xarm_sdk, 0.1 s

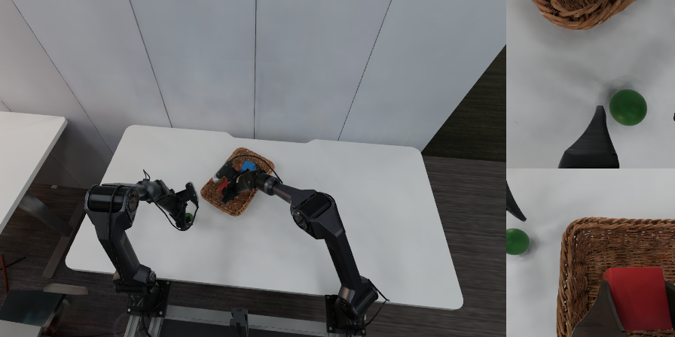R 392 107 89, 27 49 -82, 88 -48 0, 48. L 281 252 59, 12 -23 -97, -87 -49 1, 71. Camera -174 -25 1059, 57 3 -82, 7 -100 1
right.set_servo_cartesian([391.7, 107.2, 89.3, 179.8, -34.5, 61.4])
right.set_gripper_position(411)
left.set_servo_cartesian([281.3, 252.3, 59.5, 179.2, -15.1, -60.6])
left.set_gripper_position(609)

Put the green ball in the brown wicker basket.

right.set_servo_cartesian([389.7, 107.1, 60.5, 180.1, -33.8, 61.2])
right.set_gripper_position(38)
left.set_servo_cartesian([283.3, 254.1, 30.8, 179.3, -15.1, -60.1])
left.set_gripper_position(618)
